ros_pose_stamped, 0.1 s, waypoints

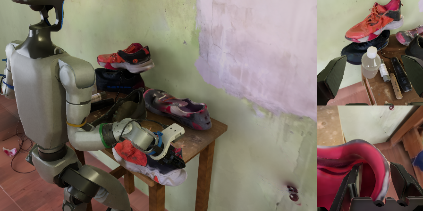R 149 -376 68, 60 -30 -74, -27 -95 17, 41. L 230 269 212, 87 -40 -29, -40 -91 7, 82. Camera -494 -844 785, 64 54 -54, 65 -76 0
right_pose: {position: {x: 0.1495, y: -0.3762, z: 0.0678}, orientation: {x: 0.927, y: -0.099, z: 0.337, w: 0.128}}
right_gripper: {position: 0.0408}
left_pose: {position: {x: 0.2299, y: 0.2689, z: 0.2116}, orientation: {x: 0.789, y: -0.143, z: 0.578, w: 0.151}}
left_gripper: {position: 0.0818}

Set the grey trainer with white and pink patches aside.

right_pose: {position: {x: 0.1470, y: -0.3764, z: 0.0696}, orientation: {x: 0.926, y: -0.101, z: 0.339, w: 0.130}}
right_gripper: {position: 0.0426}
left_pose: {position: {x: 0.2299, y: 0.2688, z: 0.2117}, orientation: {x: 0.789, y: -0.143, z: 0.578, w: 0.151}}
